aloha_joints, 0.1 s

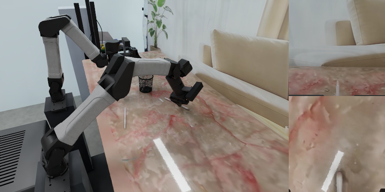R joints 15 148 133 -49 16 81, 583 -76 24, 48 -16 -86, -84 -37 -40, 32. L joints -8 100 43 54 -1 -3, 488 157 159, 99 -11 -3, -11 -99 5, 4. Camera 142 -631 530, 32 76 -56, 92 -39 0
[-0.138, 1.737, 0.758, 0.949, -0.021, -0.046, 0.05, 0.255, 2.590, 2.328, -0.849, 0.274, 1.414, 0.43]

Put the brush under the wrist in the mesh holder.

[-0.138, 1.807, 0.745, 0.987, -0.030, -0.035, 0.00, 0.246, 2.600, 2.313, -0.840, 0.270, 1.414, 0.42]
